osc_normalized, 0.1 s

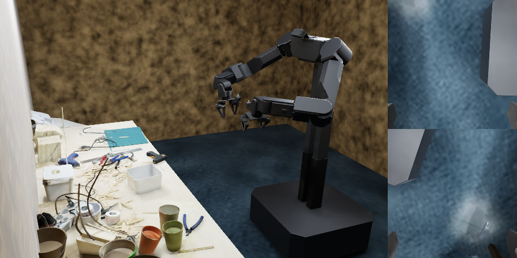R 538 -147 140, -10 24 -97, 92 39 1, 98. L 518 109 138, 2 -34 -94, -100 -4 0, 99. Base. Camera 1414 1717 795, -31 -89 -34, -94 33 0

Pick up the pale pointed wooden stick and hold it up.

[0.000, 0.000, 0.000, 0.000, 0.000, 0.000, -0.95, 0.000, 0.000, 0.000, 0.000, 0.000, 0.000, -0.99, 0.030, 0.004, 0.000]
